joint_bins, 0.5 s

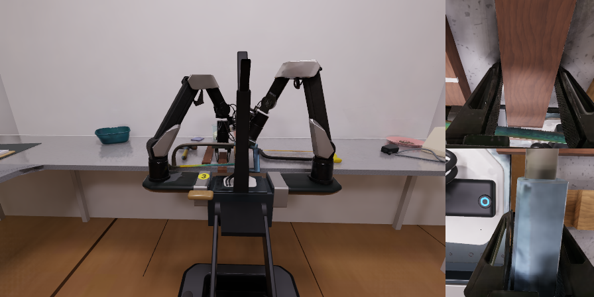R joints 70 104 -43 2 3 -20, 91 -15 84, -1 44 -90, 100 1 -1, 25. L joints -54 122 -63 30 2 -56, 177 74 16, -8 0 -100, 2 -100 0, 42. Camera -787 40 389, 95 3 -31, 4 -100 0

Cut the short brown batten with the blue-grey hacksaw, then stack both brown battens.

107 92 172 121 137 109 0 128 128 128 128 128 128 0
